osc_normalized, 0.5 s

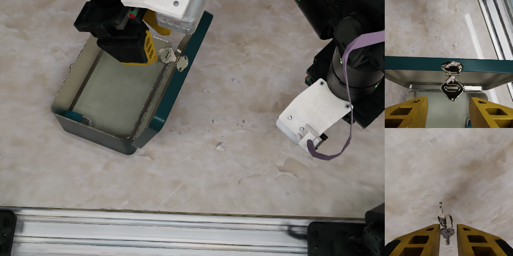R 184 -240 103, 14 -15 -98, 71 70 -1, 12. L 205 7 204, -18 -43 -89, -95 31 4, 34. Camera -104 -49 709, 37 1 -93, 4 -100 0

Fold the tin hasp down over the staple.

[0.000, 0.000, 0.000, 0.000, 0.000, 0.000, 1.00, -0.003, -0.008, 0.004, -0.005, 0.001, -0.008, 0.27]
